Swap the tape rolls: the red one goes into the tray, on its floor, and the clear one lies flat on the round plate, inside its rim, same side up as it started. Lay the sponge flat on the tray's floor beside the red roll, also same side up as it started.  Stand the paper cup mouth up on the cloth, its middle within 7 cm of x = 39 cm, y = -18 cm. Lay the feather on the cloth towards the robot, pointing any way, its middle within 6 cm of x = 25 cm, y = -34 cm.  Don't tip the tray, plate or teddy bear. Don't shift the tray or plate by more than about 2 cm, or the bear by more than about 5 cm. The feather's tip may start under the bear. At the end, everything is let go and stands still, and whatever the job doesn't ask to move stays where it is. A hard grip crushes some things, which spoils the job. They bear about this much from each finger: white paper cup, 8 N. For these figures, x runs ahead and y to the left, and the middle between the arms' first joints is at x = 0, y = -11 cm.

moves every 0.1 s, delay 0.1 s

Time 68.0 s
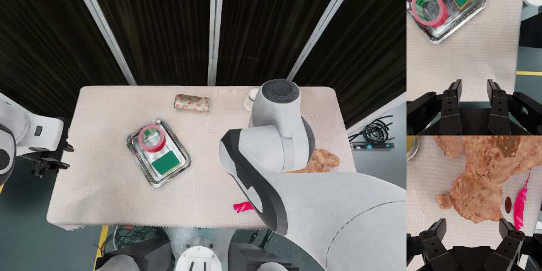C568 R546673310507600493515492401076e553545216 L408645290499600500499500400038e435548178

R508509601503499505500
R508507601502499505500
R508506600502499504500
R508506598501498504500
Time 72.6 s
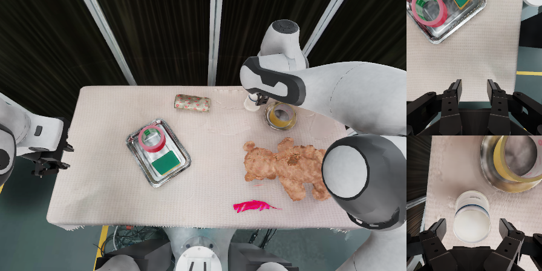C568 R553693371497600498520498402076e572577267 L408645290499600500499500400038e435548178

R504501502502500497500
R504501502502500497500
R503501501502500497500
hold
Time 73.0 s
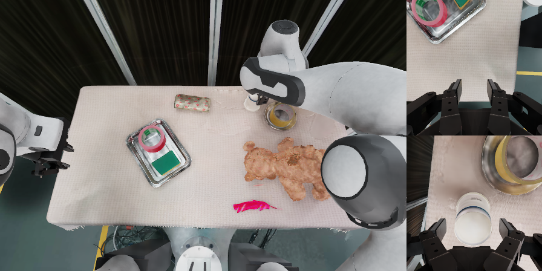C568 R553693371499600499521499402076e572577267 L408645290499600500499500400038e435548178

hold
R500501497
R500500497
R501500497
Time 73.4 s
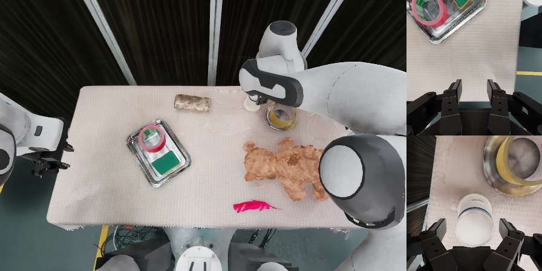C568 R553694372500600500521500402076e572577267 L408645290499600500499500400038e435548178

R501499498
R501498498
R500498498
R500497499
R500497499
R500498499
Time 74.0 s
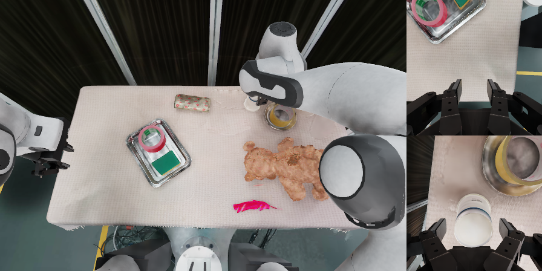C568 R553694371500600500520500402076e572576267 L408645290499600500499500400038e435548178

hold
hold
hold
hold
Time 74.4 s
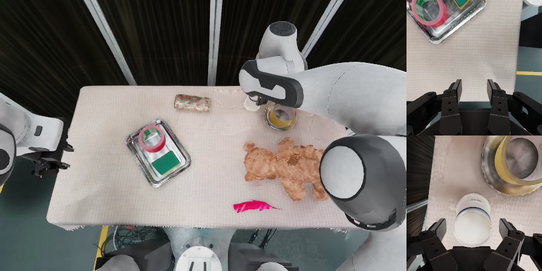C568 R553694371500600500521500402076e572576267 L408645290499600500499500400038e435548178

hold
R501500500500501501482
R501500500500501501482
R500500500500500501485
R500500500500500501495
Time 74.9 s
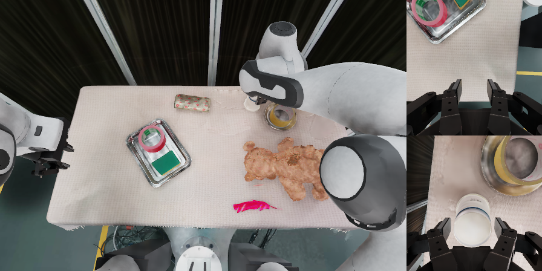C568 R554694371500600500520500402058e572576267 L408645290499600500499500400038e435548178

hold
hold
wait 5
R499502501
R499503502
